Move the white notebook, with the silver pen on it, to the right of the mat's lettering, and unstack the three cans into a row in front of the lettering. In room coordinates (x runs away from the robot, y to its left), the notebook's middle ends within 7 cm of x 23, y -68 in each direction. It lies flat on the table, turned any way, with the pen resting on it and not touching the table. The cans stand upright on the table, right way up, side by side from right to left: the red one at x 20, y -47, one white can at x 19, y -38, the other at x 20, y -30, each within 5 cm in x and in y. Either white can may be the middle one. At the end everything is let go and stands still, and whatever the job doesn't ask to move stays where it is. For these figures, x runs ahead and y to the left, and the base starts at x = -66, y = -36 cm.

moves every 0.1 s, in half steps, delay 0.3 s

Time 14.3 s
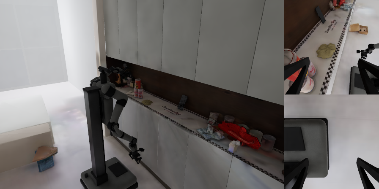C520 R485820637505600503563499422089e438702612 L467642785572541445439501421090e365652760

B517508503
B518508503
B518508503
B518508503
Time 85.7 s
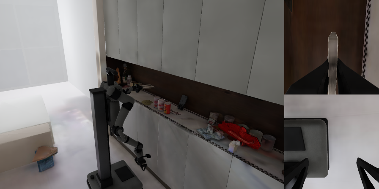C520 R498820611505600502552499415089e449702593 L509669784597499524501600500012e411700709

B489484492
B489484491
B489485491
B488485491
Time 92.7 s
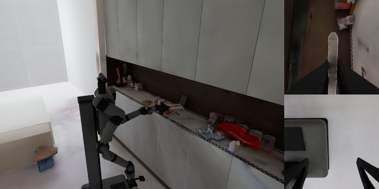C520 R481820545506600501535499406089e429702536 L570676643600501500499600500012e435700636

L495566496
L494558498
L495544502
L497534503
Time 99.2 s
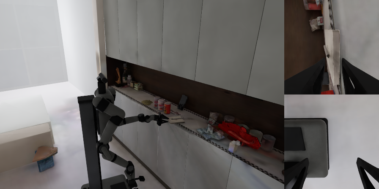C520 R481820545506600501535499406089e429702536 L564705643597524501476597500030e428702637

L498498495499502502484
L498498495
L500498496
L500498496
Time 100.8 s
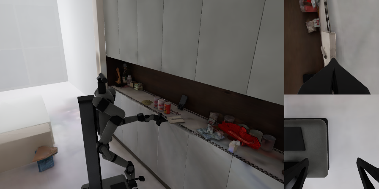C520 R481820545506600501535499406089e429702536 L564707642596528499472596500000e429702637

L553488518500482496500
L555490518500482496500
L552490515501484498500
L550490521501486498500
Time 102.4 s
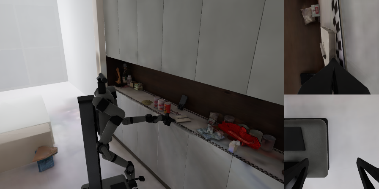C520 R481820545506600501535499406089e429702536 L581706646595527515473596496000e445695633

L484494496
L469482493
L457484484
L450468486499502504540
L451452488499502504540
L458444487501502503540
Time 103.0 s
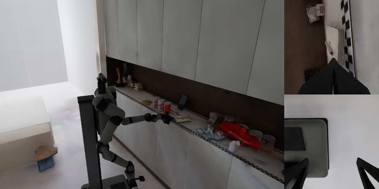C520 R481820545506600501535499406089e429702536 L577701646596525516476597496000e442696633

L464452487501500503540
L474474490499500504540
L481486493499502504533e486502510
L489498494499502502517e491502512
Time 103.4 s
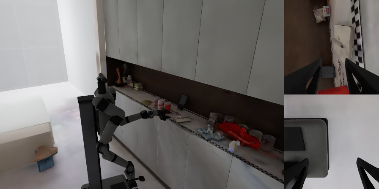C520 R481820545506600501535499406089e429702536 L569689644595525516475597496057e436699633

L494504493499502502506
L496504492
L497504490
L497502490
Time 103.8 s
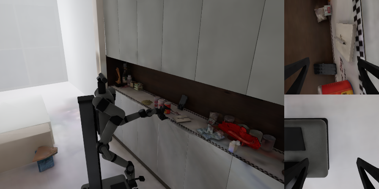C520 R481820545506600501535499406089e429702536 L567688645595526516474596496090e434700633

L497502490
L498500495
hold
hold
hold
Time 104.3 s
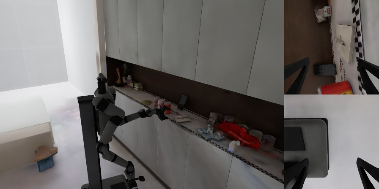C520 R481820545506600501535499406089e429702536 L567688644595526515474596496090e433700634

hold
hold
hold
hold
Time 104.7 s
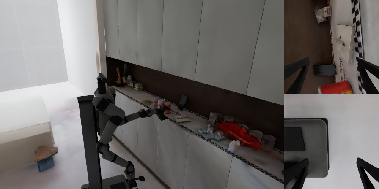C520 R481820545506600501535499406089e429702536 L567688644595527515474596496090e433700634

hold
hold
hold
hold
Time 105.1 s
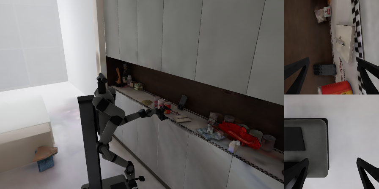C520 R481820545506600501535499406089e429702536 L567688644595527515474596496090e433700634

hold
hold
hold
hold
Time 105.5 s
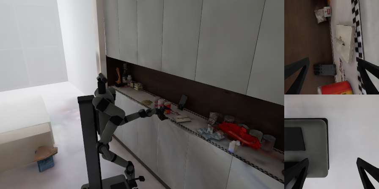C520 R481820545506600501535499406089e429702536 L567688644595527515474596496090e433700634

done
